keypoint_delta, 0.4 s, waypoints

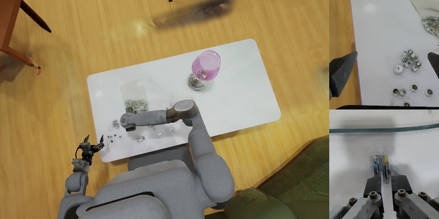R -207 1220 81, -1 100 0, 97 1 24, 13. L -443 1050 -3, 2 59 81, 100 -2 0, 88. Camera 1232, 0 99 15, 100 0 0

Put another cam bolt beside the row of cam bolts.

R504479501505499500497499498
